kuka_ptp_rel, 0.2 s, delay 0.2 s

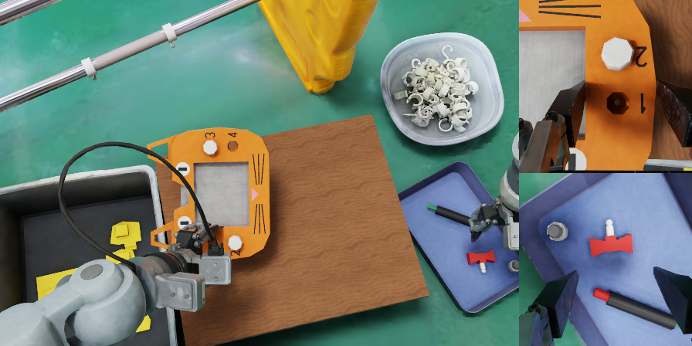R joints 1 29 -86 76 -50 43 -27, 297 -432 84, -20 2 -98, 18 98 -2, 65. L joints 28 -28 48 -119 5 26 24, 356 75 243, 35 -49 -80, -86 16 -48, 55. Camera 114 61 1193, 35 -8 -94, -21 -98 0

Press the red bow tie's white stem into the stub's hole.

R: PTP_REL {A1 1.79, A2 0.46, A3 -2.75, A4 0.07, A5 0.99, A6 -0.80, A7 0.62}
R: GRIP(64.5)
L: PTP_REL {A1 -6.06, A2 -3.43, A3 3.00, A4 1.47, A5 4.24, A6 -1.46, A7 10.40}
L: GRIP(40.8)
